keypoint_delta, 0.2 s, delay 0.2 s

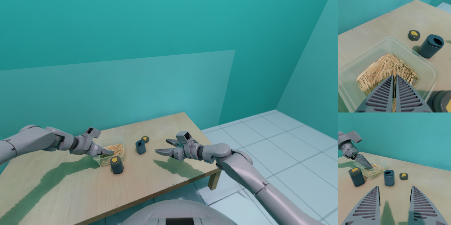R -44 565 532, -72 42 55, 61 0 79, 83. L -355 642 557, 35 81 48, 88 -10 -47, 5. Base. Camera 685, -1 54 84, 100 1 0

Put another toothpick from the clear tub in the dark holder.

R500500500497500496503500504 L500507500503499498495500502 B500500500
